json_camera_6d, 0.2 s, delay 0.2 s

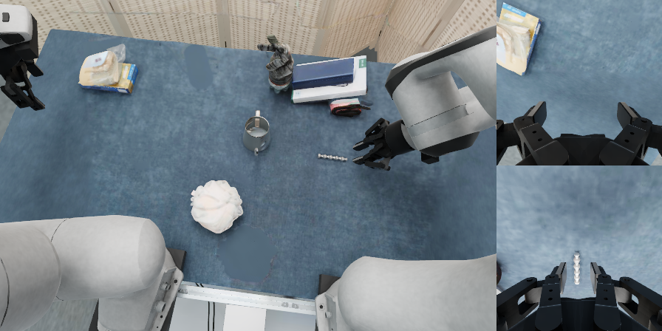R 290 -32 821, -45 26 85, -14 92 -36, 30. L -465 -168 704, 0 36 93, 27 90 -35, 85. Camera 815, 0 -36 -93
{"right": {"position": [0.290, -0.032, 0.821], "rotation": [0.879, 0.287, 0.380, -0.144, 0.921, -0.362], "gripper": 0.030}, "left": {"position": [-0.465, -0.168, 0.704], "rotation": [0.964, -0.248, 0.095, 0.266, 0.898, -0.351], "gripper": 0.085}}

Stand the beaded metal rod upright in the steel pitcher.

{"right": {"position": [0.290, -0.029, 0.834], "rotation": [0.790, 0.333, 0.514, -0.149, 0.919, -0.366], "gripper": 0.030}, "left": {"position": [-0.465, -0.168, 0.704], "rotation": [0.964, -0.249, 0.095, 0.266, 0.898, -0.351], "gripper": 0.085}}
